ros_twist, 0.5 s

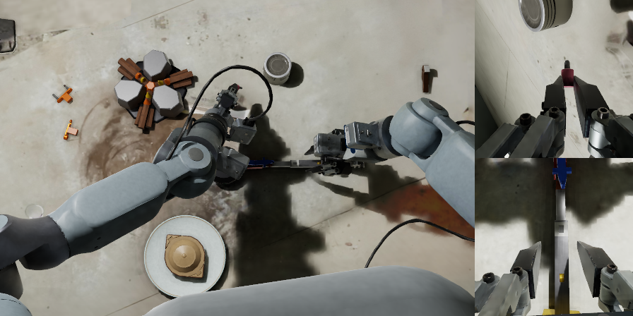R 326 -166 50, 5 53 -85, 99 -10 0, 35. L 498 -27 91, 68 -36 -64, -46 47 -75, 10. Camera 117 19 1204, 20 -3 -98, -14 -99 0

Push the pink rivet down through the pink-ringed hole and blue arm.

right_twist: {linear: {x: 0.000, y: 0.000, z: 0.000}, angular: {x: 0.00, y: 0.00, z: 0.00}}
right_gripper: {position: 0.034}
left_twist: {linear: {x: -0.142, y: -0.036, z: -0.022}, angular: {x: 0.84, y: -0.53, z: -1.02}}
left_gripper: {position: 0.000}
